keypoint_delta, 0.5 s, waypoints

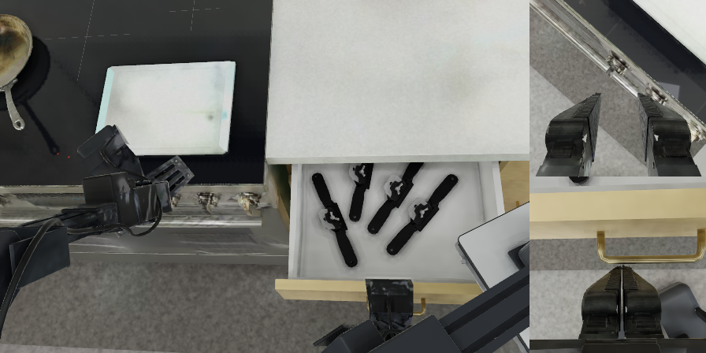R 60 945 81, 1 89 46, 100 2 -5, 0. L -309 766 276, -30 87 39, 78 -2 63, 34. Camera 850, -15 92 36, 99 16 0

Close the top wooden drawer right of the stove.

R511500576504498505504497505 L500500500503500503497500497
